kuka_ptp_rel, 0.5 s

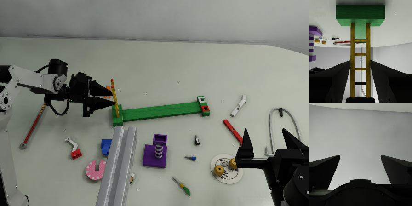R joints 5 3 2 -2 2 -2, 241 -277 216, 100 4 -4, -4 100 -5, 88. L joints 4 121 71 -15 68 63, 424 151 106, 22 -91 -34, 97 23 0, 38. Camera -122 -37 708, 66 5 -75, 8 -100 0

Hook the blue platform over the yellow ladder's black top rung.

L: PTP_REL {A1 0.11, A2 0.34, A3 0.40, A4 -0.34, A5 0.30, A6 0.22}
L: GRIP(49.4)
